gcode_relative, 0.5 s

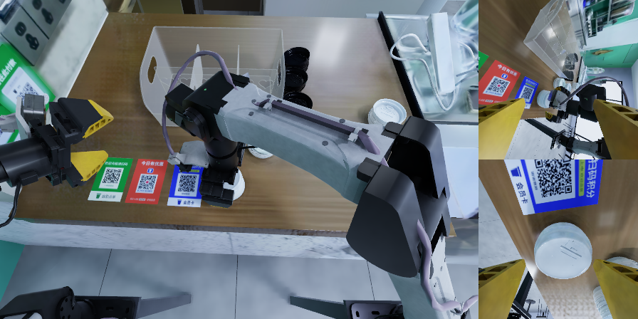R 275 37 61, -3 -1 -100, 98 -17 -3, 93. L 281 243 211, 67 -57 -48, 23 -45 86, 94. Camera 59 4 557, 47 1 -88, 1 -100 0

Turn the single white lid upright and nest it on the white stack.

T1 G91 G1 X-9.5 Y-46.8 Z28.9 A13.1 B-1.9 C-0.6 S93.5
T2 G91 G1 X0.0 Y0.0 Z0.0 A0.0 B0.0 C0.0 S94.0
